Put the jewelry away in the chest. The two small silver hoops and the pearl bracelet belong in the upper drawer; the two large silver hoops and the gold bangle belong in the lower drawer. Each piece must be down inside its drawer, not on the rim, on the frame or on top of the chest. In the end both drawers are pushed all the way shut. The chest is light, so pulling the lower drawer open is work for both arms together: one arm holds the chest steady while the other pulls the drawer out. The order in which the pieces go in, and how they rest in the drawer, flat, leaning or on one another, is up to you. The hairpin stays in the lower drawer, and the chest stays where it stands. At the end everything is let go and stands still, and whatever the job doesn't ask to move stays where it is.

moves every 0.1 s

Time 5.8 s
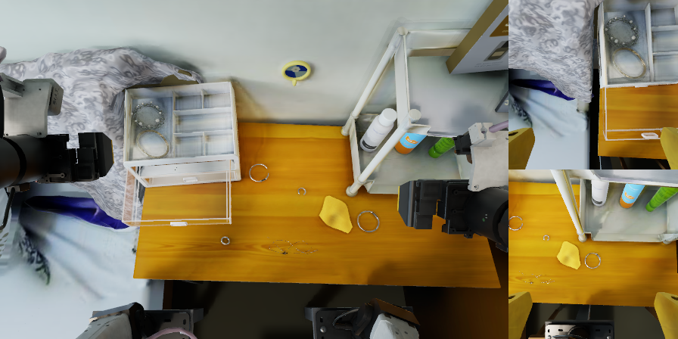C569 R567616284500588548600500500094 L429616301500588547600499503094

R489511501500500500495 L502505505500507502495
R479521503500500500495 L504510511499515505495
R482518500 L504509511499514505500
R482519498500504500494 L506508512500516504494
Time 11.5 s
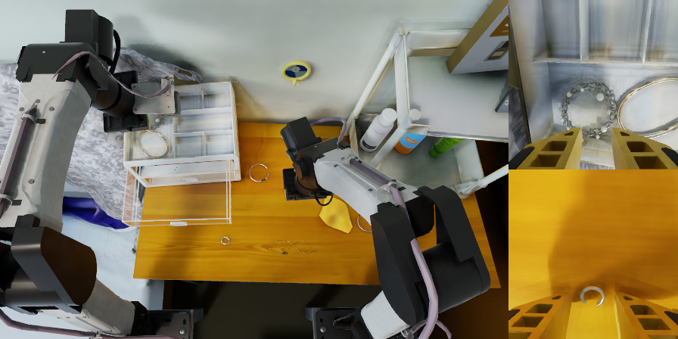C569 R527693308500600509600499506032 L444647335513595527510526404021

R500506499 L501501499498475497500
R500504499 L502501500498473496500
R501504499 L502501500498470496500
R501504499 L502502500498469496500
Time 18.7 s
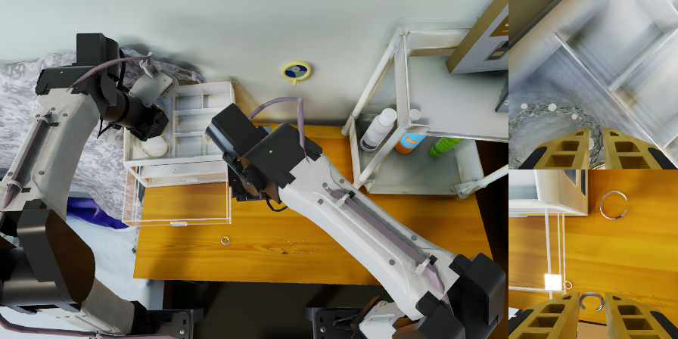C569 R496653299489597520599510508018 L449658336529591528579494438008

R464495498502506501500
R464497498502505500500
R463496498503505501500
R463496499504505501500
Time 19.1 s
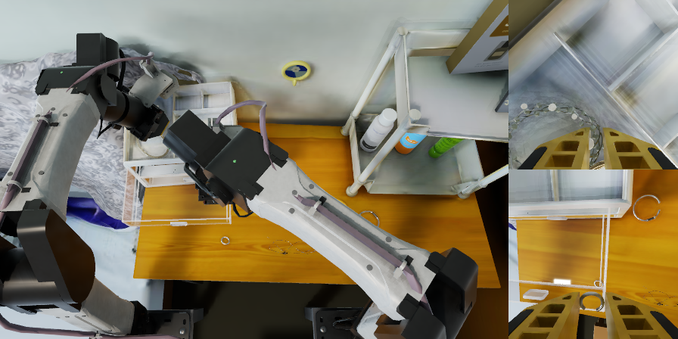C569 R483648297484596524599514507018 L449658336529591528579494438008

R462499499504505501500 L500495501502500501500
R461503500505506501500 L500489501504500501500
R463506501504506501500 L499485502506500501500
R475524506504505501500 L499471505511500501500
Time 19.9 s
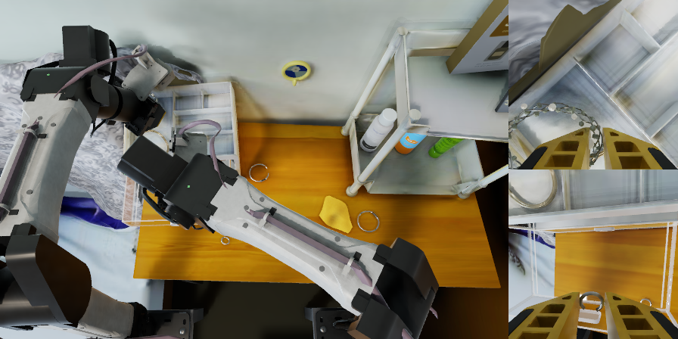C569 R465654298476591534597524505018 L449650338528588539579502438008

R514537506500502495500 L499488501505500501500
R514530507501502496500 L499489501504500501500
R513524507501502497500 L499489501504500501500
R514522508501502497500 L499489501504500501500
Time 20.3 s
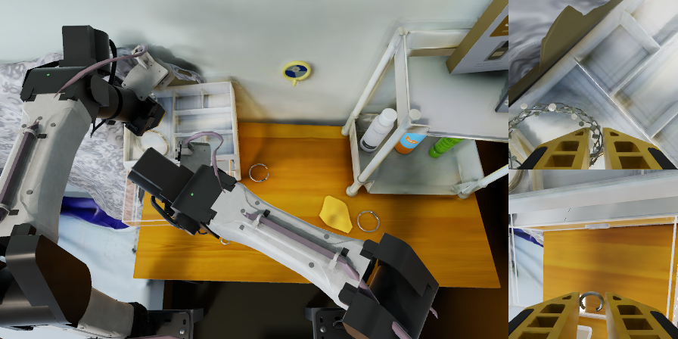C569 R466661297477591533597523504018 L449649338528588539579502438008

R514518508501502497500 L499489501504500501500
R513516508501502497500 L499491501504500501500
R513515507501502497500 L500495501
R513515507502501497500
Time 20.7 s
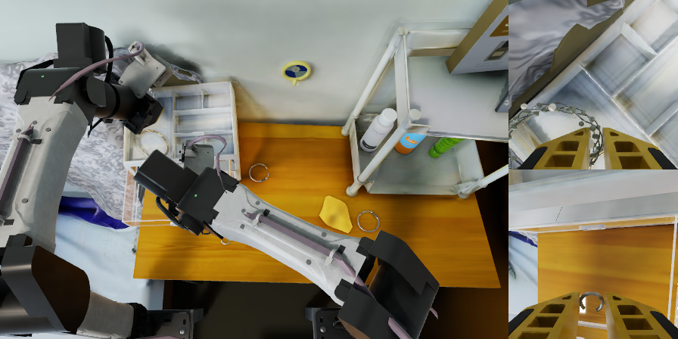C569 R467665298477591534597524503018 L449646338528586543579505438008

R513516507501501497500 L500503499
R513513507501501497500 L500503499
R512509507501501497515 L500503499
R511508506501501497515 L500503499
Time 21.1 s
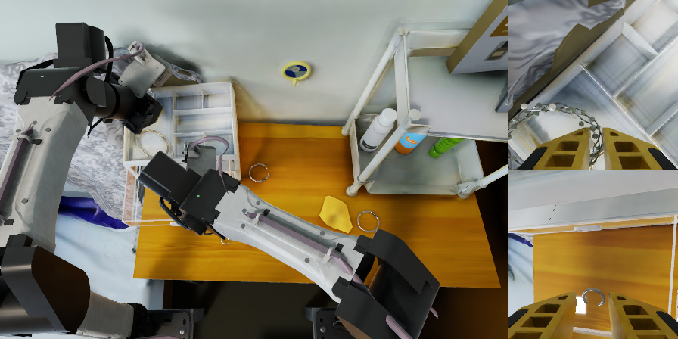C569 R468667299477591534597524503027 L449646338528586543579505438008

R511507505501500497509 L500503499
R511507506501500497500 L500503499
R511507506501500497500 L500503499
R509505505 L500503499
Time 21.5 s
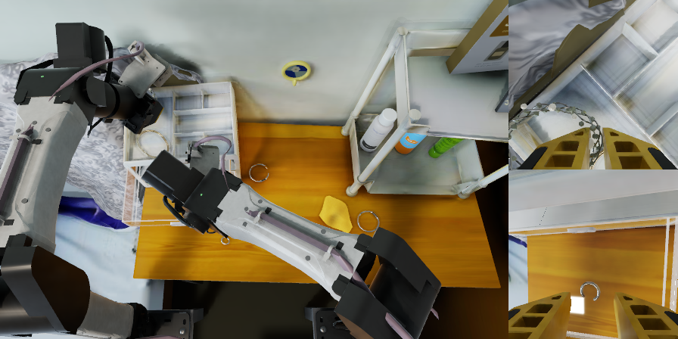C569 R469668299478592534598522503032 L449646339528586543579505439008

R505503503 L500503499
R502501501 L500503499
L500503499
L501503499
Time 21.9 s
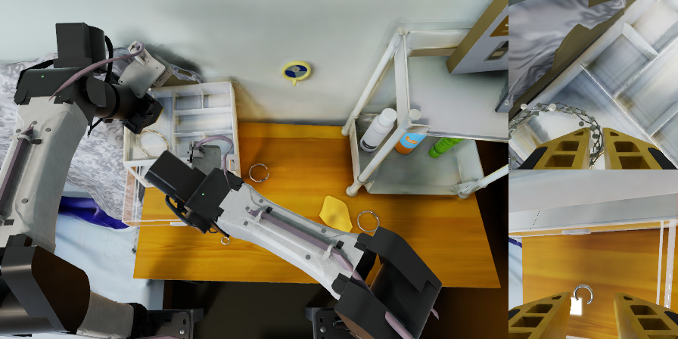C569 R470668300479591535598521503032 L449646338528586543579505438008

L501502499
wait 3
R500495500
R500490500
R500481499
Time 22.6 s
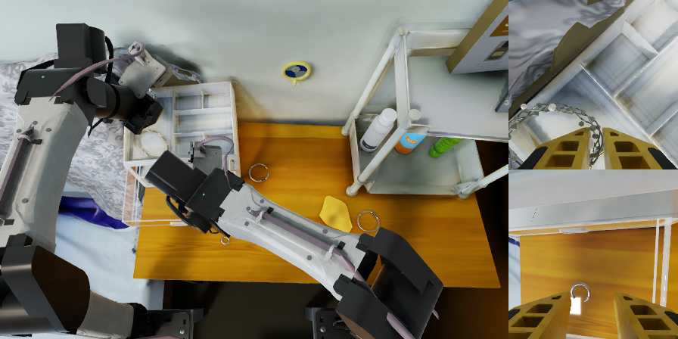C569 R472668299481592534598519503032 L449646338528586543579505438008

R497472500
R494461493504501503500
R493455485507501503500
R493465486507502503500
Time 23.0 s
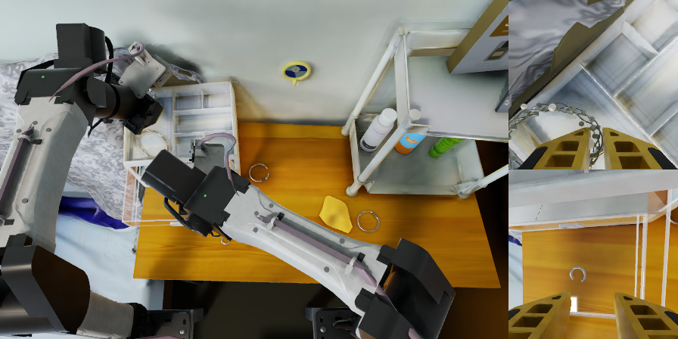C569 R473660296483592536598517504032 L449646338528586543579505438008

R491468480508502503500 L502499491498497500500
R496472474508503501500 L504497482498494500500
R497470468508503501500 L506494476497492500500
R500478464510504501500 L506486469498489500500
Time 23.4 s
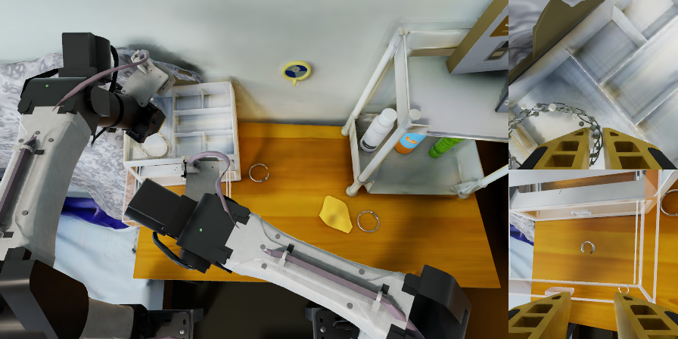C569 R473653288483590541599516506032 L450648334526588541580503441008

R503488463512505501500 L505484464498486500500
R507500462512505499500 L505486461497485500500
R511516469513506497500 L504487460496483500500
R512525478515507497500 L504489460495482500500
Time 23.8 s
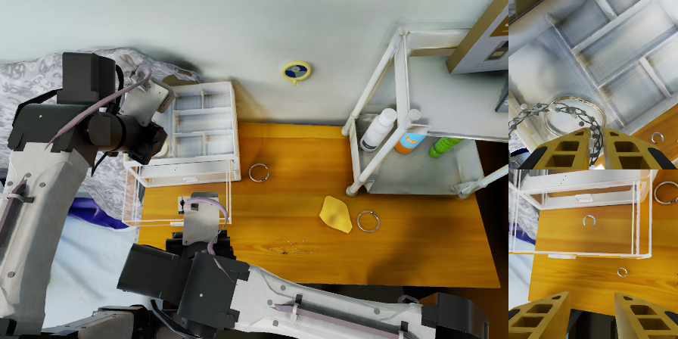C569 R474653275485583553599514508032 L453643319520589540588502452008

R511528483516507497500 L503490461495482500500
R510531494517507497500 L502490462496482500500
R507534505517507498500 L502490461496481501500
R508538511517506496500 L502491462496481501500
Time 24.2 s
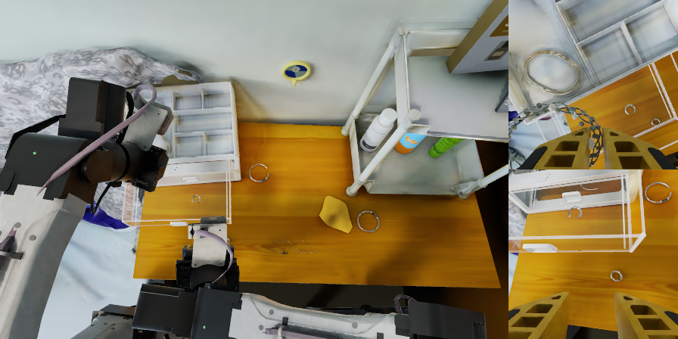C569 R477662273488574566599513505032 L455639305514592537594499465008

R509544512516505493500 L502497465496479501500
R509547511516504492500 L502503468495477501500
R508536508513503492500 L500506477496480501500
R508530506511502492500 L499518489498485501500
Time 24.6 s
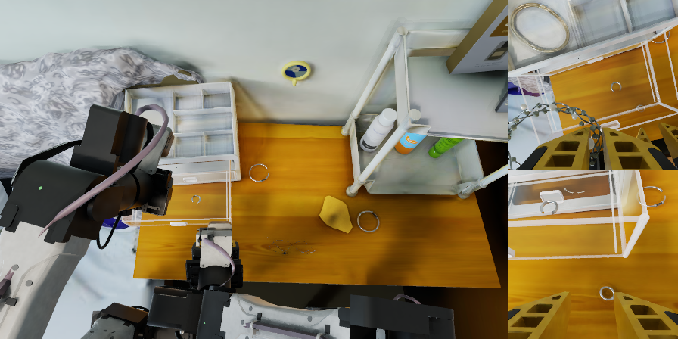C569 R479675277493565576600508502032 L457640295508594534598498480008

R505526505511501495500 L499531497500490501500
R505527504510501494500 L501536500500494501500
R507529504509501492500 L501537503499496501500
R506527504509501493500 L501535508500497501500
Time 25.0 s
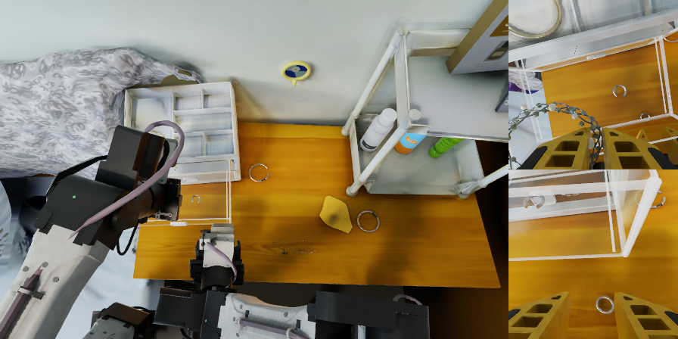C569 R480681279495558582600508500032 L458652295507593535599498485008

R505522502507500493500 L500526507500497502500
R506521501506500492500 L500526506498498502500
R504519501506500493500 L500524508
R505519501505499494500 L499523507
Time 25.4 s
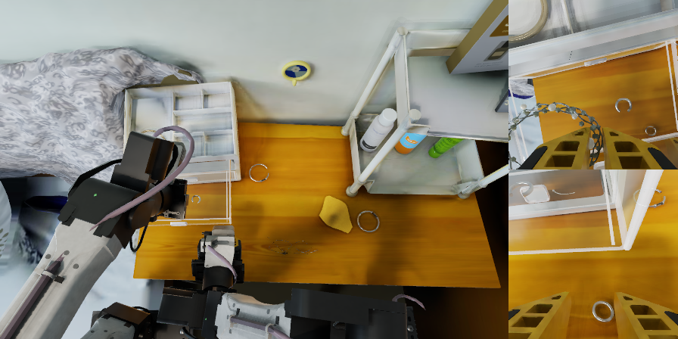C569 R480685281497554584600506499032 L459659298507593536599498486008

R505515499504499494500 L499520505
R505511498503499493500 L499517504
R504510498502499494500 L499516504
R503510498502499494500 L499514503
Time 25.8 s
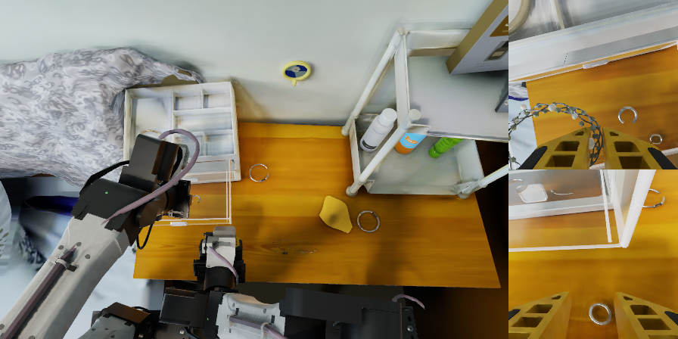C569 R481686281497552585600506500032 L459665299507593535599498486008

R503510497501499494500 L499512503
R503510497501499495500 L499511504
R501508497501499496500 L499512504
R500504498 L499512503
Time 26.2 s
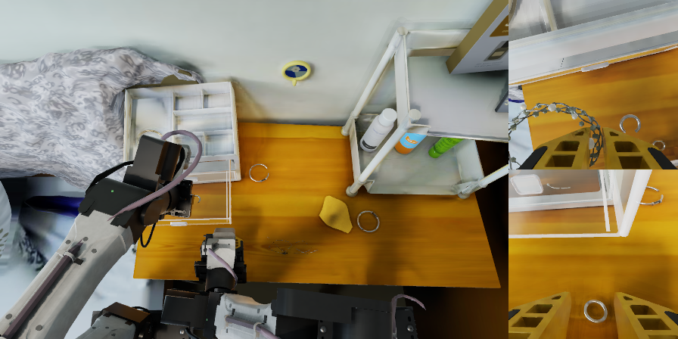C569 R481688281499551586600502500032 L460668300507593535599498486008

R500502499 L498509502499499502515
L498506501499499502515
L498504501500499502509
L498504501
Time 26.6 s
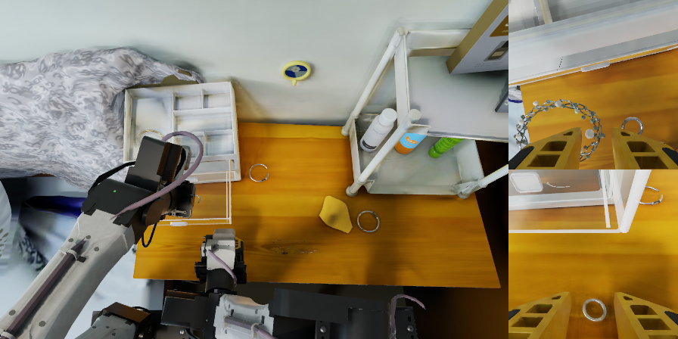C569 R482688281499551586600501500032 L460669300506594535599498486022

L498504501
L498503501
L499503501
L499502501
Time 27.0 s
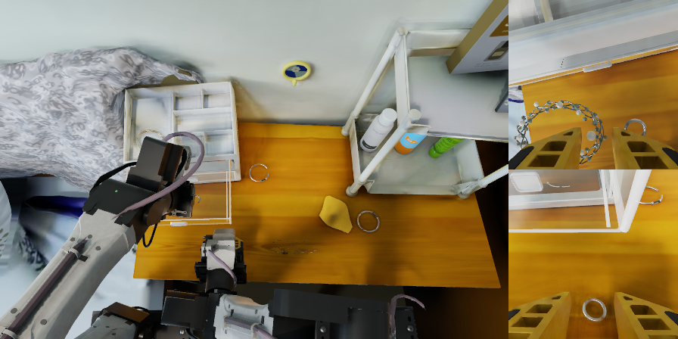C569 R482688281499551586600501500032 L459670300505594535599500487022

hold
hold
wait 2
R500504501499500498500 L500495500
R501508503499500496500 L500489500
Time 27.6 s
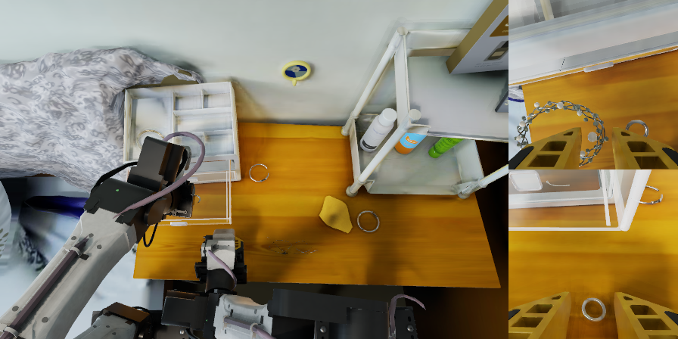C569 R482689281500551586600499501032 L459670300504594534599500487022

R501511503499500497500 L499480499
R499512503 L500470501
R499507503 L495460496506497498500
R500504502 L490456488508495498500
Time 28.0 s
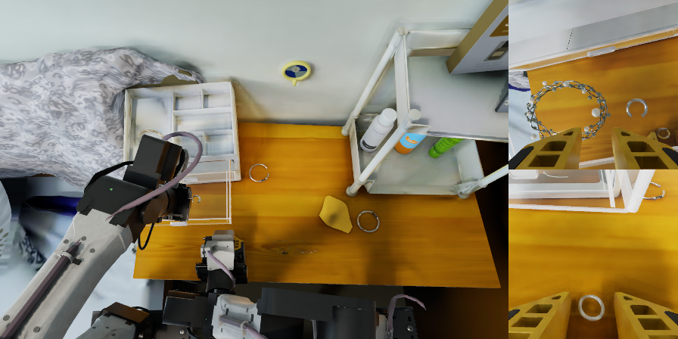C569 R482692281501550586600497501032 L457666295503595530599501488022

R500504502 L490461488508495498500
R500504502 L488463488509495498500
R500504502 L485464483508494498500
R500504502 L481461478508493499500
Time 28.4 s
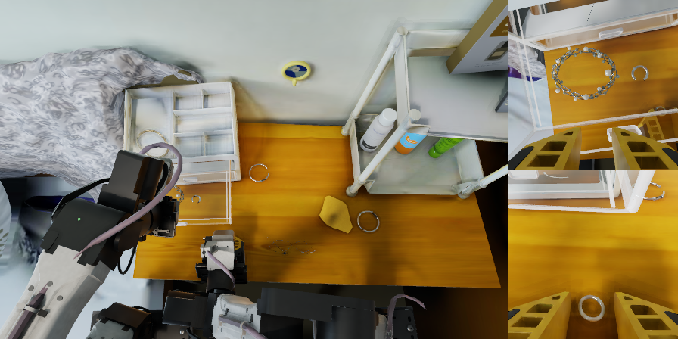C569 R482692281501550587600497501032 L453658287502594533600501492022

R500504501 L486467487508494499500
R500504500 L484474486508494499495
R500504500 L480481478506494499495
R500504500 L476483470506493499494
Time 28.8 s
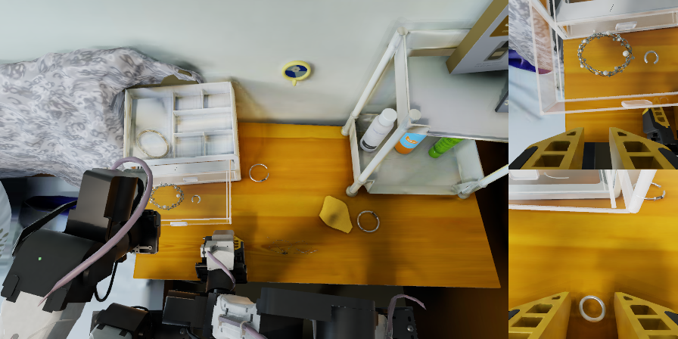C569 R482692281501550587600497501032 L447651281500592539600500500017

R500504500 L484489479505497499500
R501504499 L484504481503499500494
R501504499 L480518480501499500495
R501504499 L481519480
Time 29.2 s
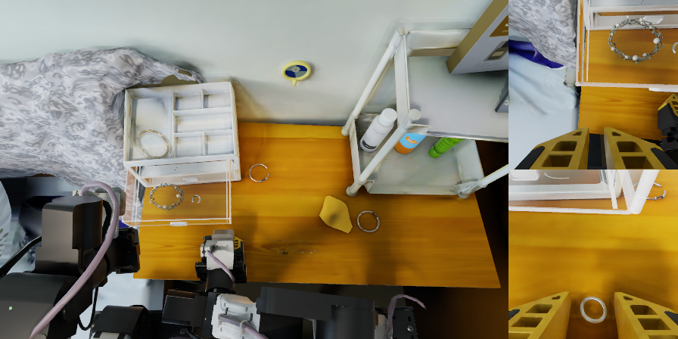C569 R482692281501550587600497501032 L439653274496590542600501509010

R501503499 L484518490502503499500
R501503499 L488518499502505499500
R501503499 L492517502501506499500
R501503500 L495514503501507499500
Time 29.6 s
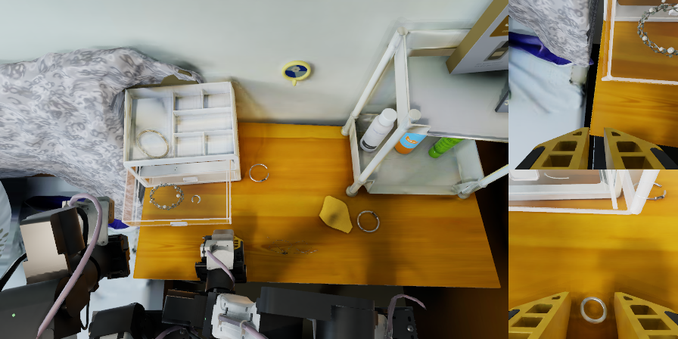C569 R482692281501550586600497501032 L433659273494590543599501511010

R501503499 L496510504502506499500
R501503499 L497510504501505499500
R501502499 L498509503501505498500
R501503499 L500506502500504498500
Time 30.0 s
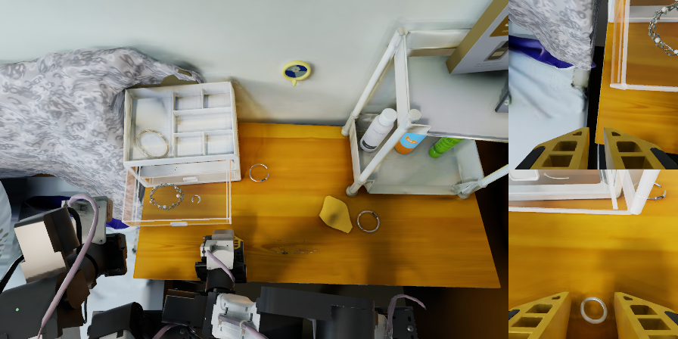C569 R482692281501550586600498501032 L431663275495590544600501510010

R501503499 L500504502501504498500
R501503499 L500504503501503499500
R501503499 L499506503501503499500
R501503499 L498507503
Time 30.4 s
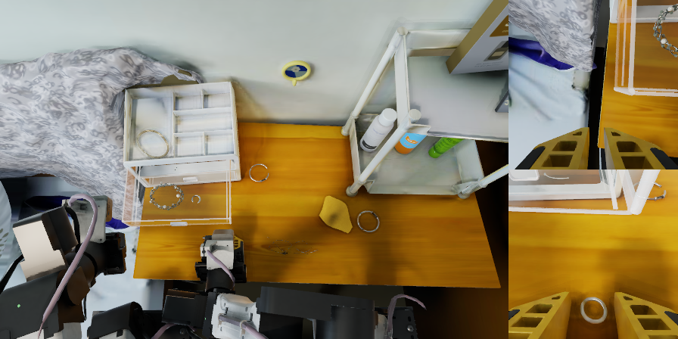C569 R482692281501550586600498501032 L430664276495589544600501509010

R501503499 L499506502
R501503499 L501503501500502498500
R501503499 L502501500501502498500
R501503499 L502500500
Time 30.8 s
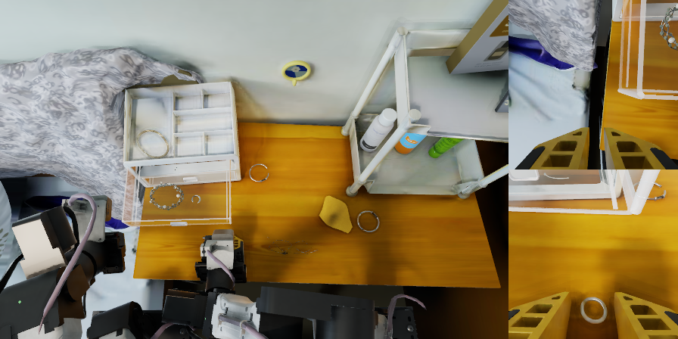C569 R482692281501550586600498501032 L429665276495590544600501509010

R501503499 L502500500
R501503499 L503499501501502498500
R501503499 L502499501
R501502499 L502499501
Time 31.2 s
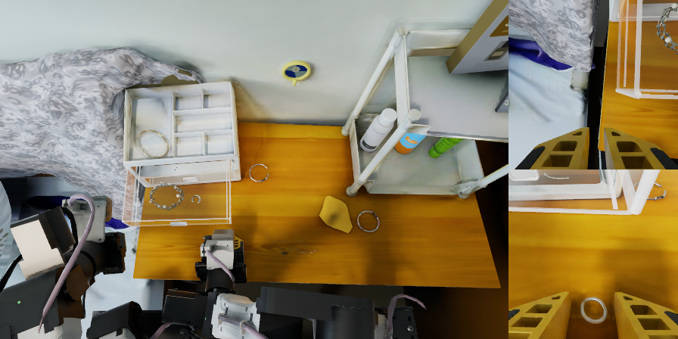C569 R482692281501550586600498501032 L429665276497590544600500508010

R501503499
R501503499
R501503499
R501503499
R501502499
R501503499
R501503499499500499495
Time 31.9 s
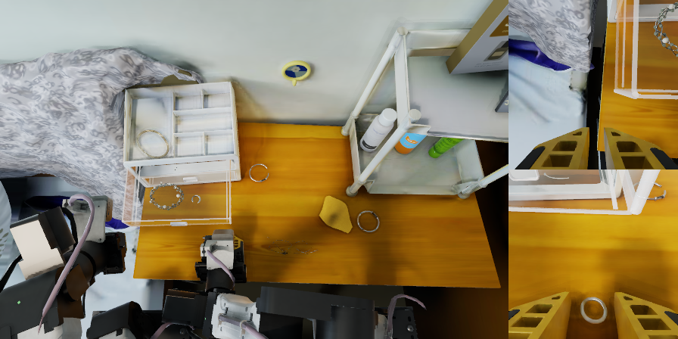C569 R482692281501550586600498501032 L430665276498589545600499507010

R501503499499500499495
R502502499499500499495
R503502499499500499495
R503502499499500499495
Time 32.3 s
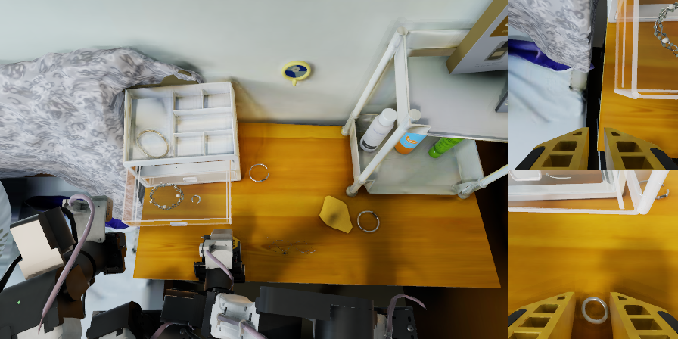C569 R481692281500551586600498501024 L430665276498589545600499507010

R503502499500500499495
R503502499500500499495
R503502500500500499495
R504502500500500498495
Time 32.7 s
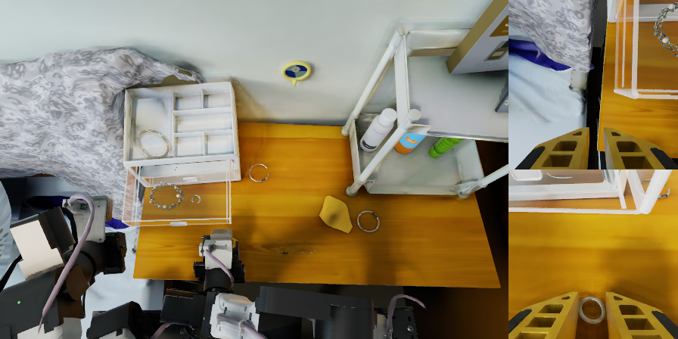C569 R481692281500551586600499501019 L430665276498589545600499507010

R504502499500500498495
R504502499500500498495
R504502500500500498508
R503492500500500500500
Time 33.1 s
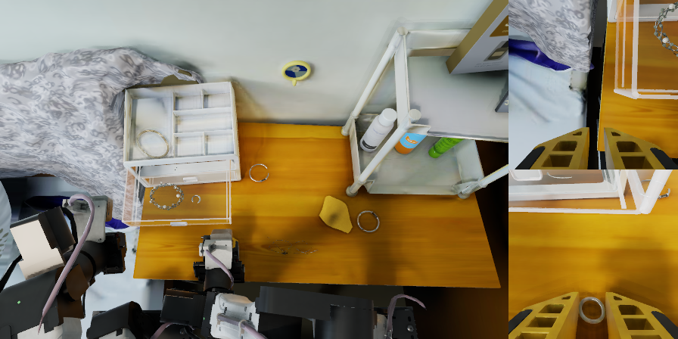C569 R481692281500551586600498501019 L430665276498590545600499507010

R502483500500500502500
R501468491
R498453483501500505500
R490455487503501510500
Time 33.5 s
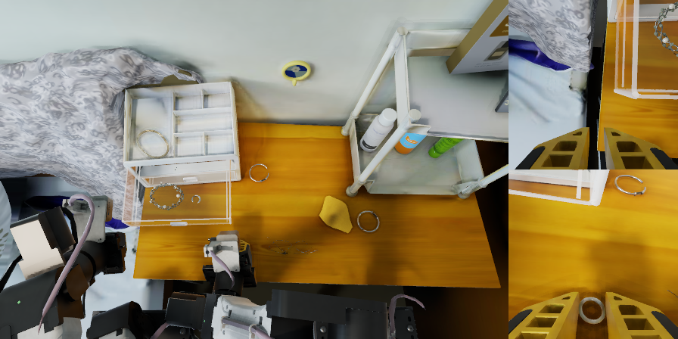C569 R488690278508556582599484502019 L430665276498590545600499507010

R475458494506500518500
R475463501508501518500
R479466502508500515500
R479466502509500514500
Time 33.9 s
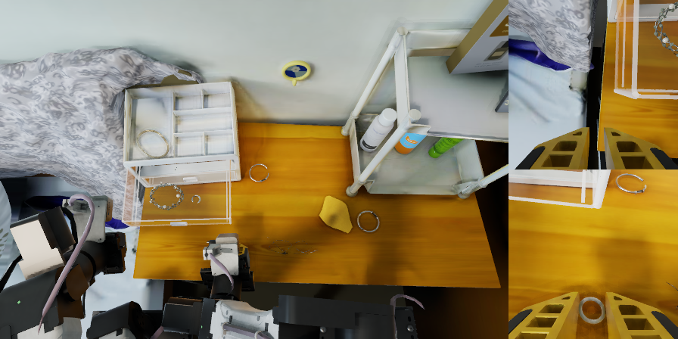C569 R487689276506557582599488501019 L430665276498590545600499507010

R479466502509500514500
R483469503508500512500
R490476504508500508500
R496486504506500503500
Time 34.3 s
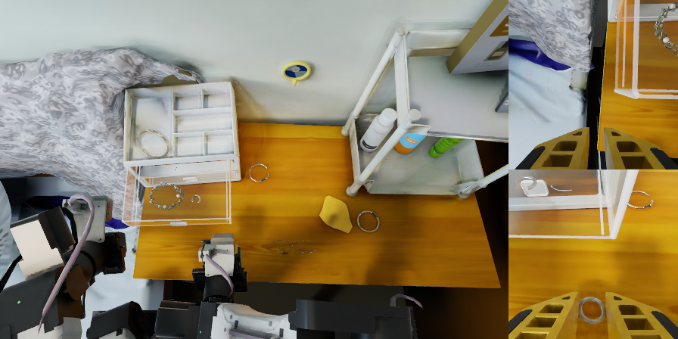C569 R482682276500554584600499501019 L430665276498590544600499507010

R498493503504500501500
R499497502
hold
hold
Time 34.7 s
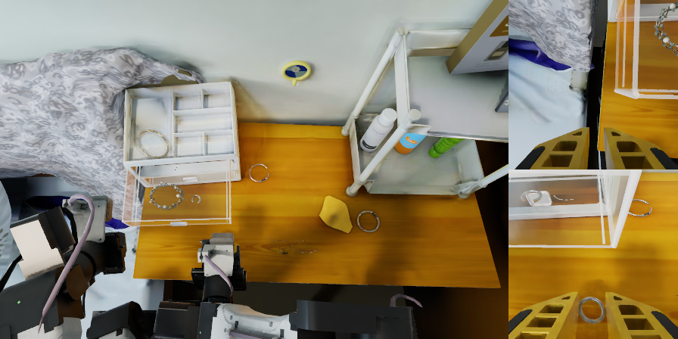C569 R482680277500551586600499501019 L430665276497590544600499507010

hold
hold
R500486499496500499500
R499472498492499499500
R496453497487499501500
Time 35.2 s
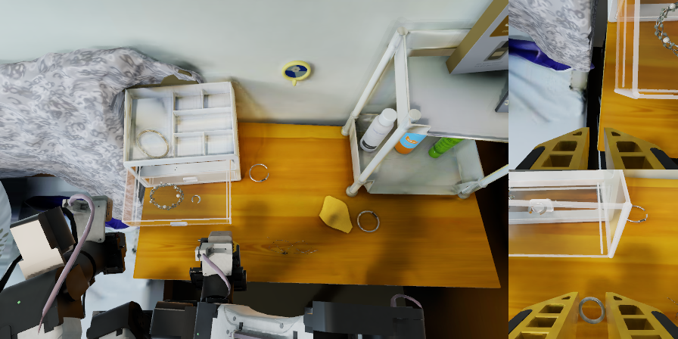C569 R482674276500553585600498501019 L430665276497590544600499507010

R494444497484499501500
R494443504481498500500
R493446511479498499500
R492454524481497498500
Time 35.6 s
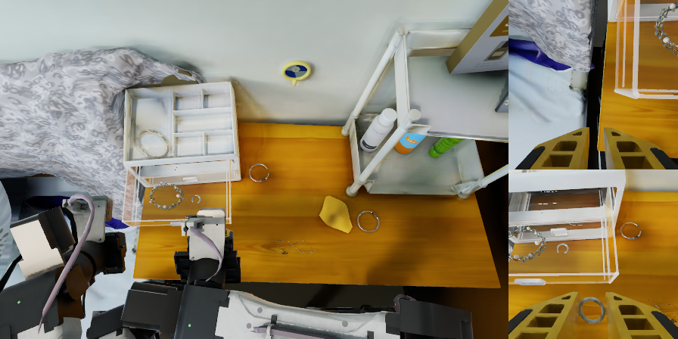C569 R479651279499565576600501501019 L430665276497590544600499507010

R489460533483496498500
R489469542485495496500
R487475548485494494500
R485494545485493492500
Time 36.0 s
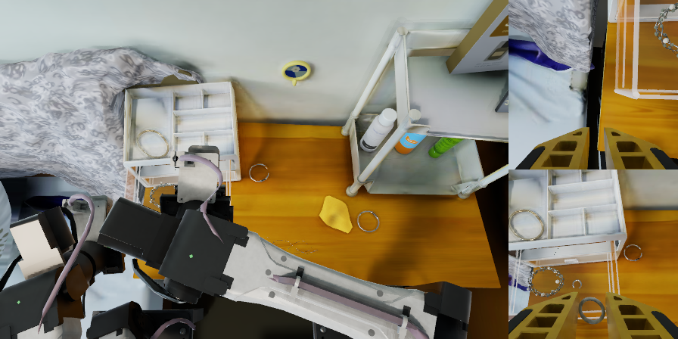C569 R477633295498573568600504499019 L430665276497589545600499507010

R483508541485493492500
R483514535486493493500
R483530525489494494500
R484546515491495495500
